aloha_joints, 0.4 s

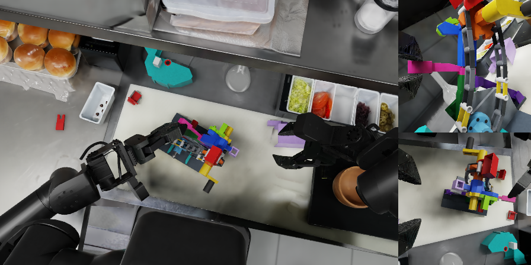R joints -61 -76 58 -133 -41 50 51, 365 -170 282, 5 52 -85, 100 -8 1, 55. L joints 29 49 -7 -135 -93 -12 -9, 374 93 229, 71 -63 -31, 20 61 -77, 20. Camera 153 -9 1110, 23 6 -97, 23 -97 0
[0.513, 0.854, -0.130, -2.361, -1.625, -0.210, -0.163, 0.21, -1.066, -1.318, 1.020, -2.324, -0.723, 0.870, 0.894, 0.58]

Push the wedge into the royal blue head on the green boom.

[0.499, 0.831, -0.165, -2.349, -1.655, -0.209, -0.163, 0.07, -1.066, -1.318, 1.020, -2.324, -0.723, 0.870, 0.894, 0.60]
